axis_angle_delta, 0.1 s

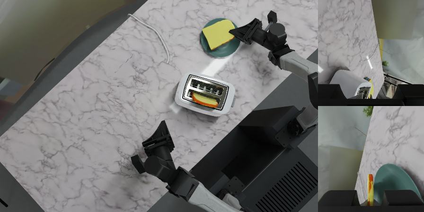R 501 -294 88, 93 10 -34, -31 -25 -92, 8. L 418 194 273, 76 -33 -56, 52 -21 83, 32. Camera 433 193 1320, 5 -3 -100, -70 -72 -1

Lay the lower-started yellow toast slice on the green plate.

right position: 0.0 -0.4 -0.2; rotation: 0.26 -0.93 -0.26 2.9; gripper: 0.0
left position: 0.0 0.0 0.0; gripper: 3.2
